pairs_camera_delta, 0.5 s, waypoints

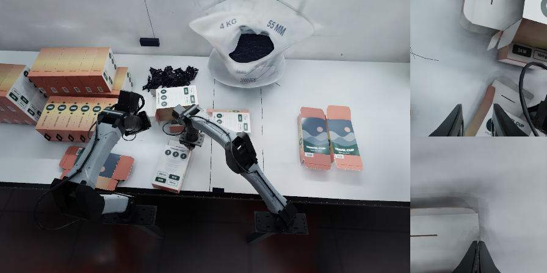R -65 55 1071, -8 60 80, 96 26 -10, 2. L -252 -47 924, 6 1 100, 93 -36 -5, 25. Camera 987, -1 -50 -87

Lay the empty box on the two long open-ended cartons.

R: position x=+21 y=-10 z=-48 rotation rx=+0.5 ry=-1.8 rz=+0.6 grip=-1 | L: position x=+0 y=+0 z=+0 grip=+1
